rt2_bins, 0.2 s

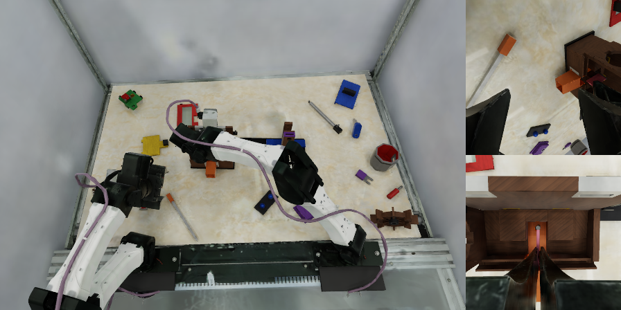R 348 106 92, 71 -8 -70, -9 -100 2, 2. L 201 252 136, 54 6 -84, 83 -20 53, 75. Camera -194 7 963, 51 2 -86, -2 -100 -4

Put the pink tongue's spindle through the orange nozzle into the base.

0 128 128 128 127 128 128 255 128 128 128 128 128 128 43
